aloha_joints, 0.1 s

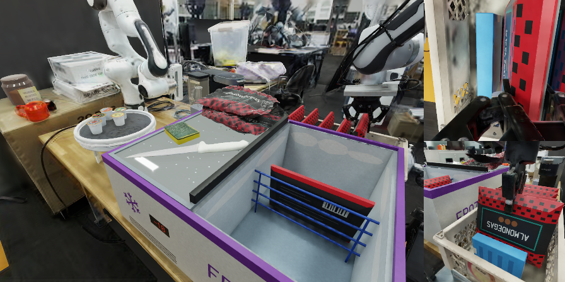R joints 12 14 -39 -126 3 129 46, 448 -241 200, -18 -2 -98, 96 23 -18, 37. Camera 258 629 553, 68 -53 -50, -62 -78 -1
[0.217, 0.236, -0.680, -2.207, 0.061, 2.248, 0.809, 0.42]

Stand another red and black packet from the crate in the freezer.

[0.260, 0.078, -0.705, -2.138, -0.057, 2.073, 0.882, 0.00]
